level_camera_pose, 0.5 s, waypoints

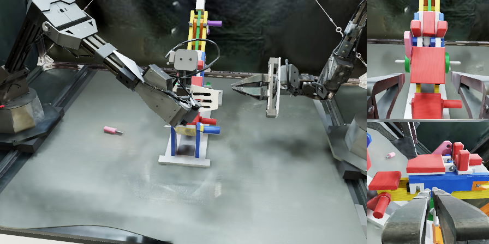R 136 434 805, -99 1 12, 8 -71 70, 0. L 15 439 786, 12 28 95, 99 -2 -12, 66. Camera 587, 0 56 83, 100 0 0
R534609451401501512508429570000 L504610446512528595599498488066

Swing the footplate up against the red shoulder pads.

L504611447512526596599500487067
